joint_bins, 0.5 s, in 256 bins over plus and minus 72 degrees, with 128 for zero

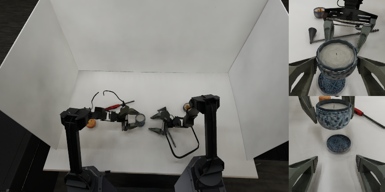R joints 5 42 42 -70 -63 5, 327 -66 33, 25 88 -40, 96 -27 0, 68. L joints -14 35 29 89 -62 -29, 340 6 82, -1 -91 -42, -100 1 0, 63. Camera -104 -4 1067, 52 -3 -85, -9 -100 -2

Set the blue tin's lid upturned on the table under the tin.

128 128 128 128 128 128 255 129 137 123 127 127 133 168
